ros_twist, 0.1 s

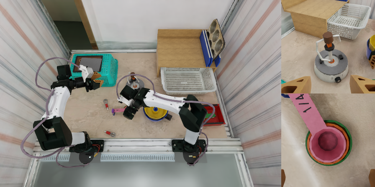R 205 38 89, 14 28 -95, 89 -45 0, 86. L 321 207 246, 41 -87 -29, -90 -43 1, 38. Camera -168 -28 960, 48 1 -88, 0 -100 -1

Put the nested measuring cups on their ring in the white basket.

right_twist: {linear: {x: 0.042, y: 0.070, z: -0.070}, angular: {x: 0.13, y: -0.09, z: -0.05}}
right_gripper: {position: 0.086}
left_twist: {linear: {x: 0.000, y: 0.000, z: 0.000}, angular: {x: 0.00, y: 0.00, z: 0.00}}
left_gripper: {position: 0.038}
